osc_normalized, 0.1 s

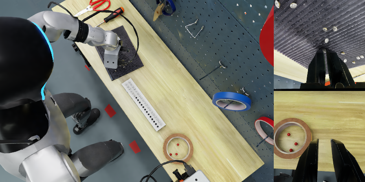R 264 -324 102, 70 7 -71, 10 -99 -1, 17. L 302 210 18, 22 22 -95, -76 65 -2, 5. Camera 144 -193 873, 15 23 -96, 85 -53 0

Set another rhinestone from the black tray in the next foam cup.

[0.000, 0.000, 0.000, 0.000, 0.000, 0.000, 0.59, -0.008, -0.013, 0.049, -0.015, -0.001, 0.018, 1.00]
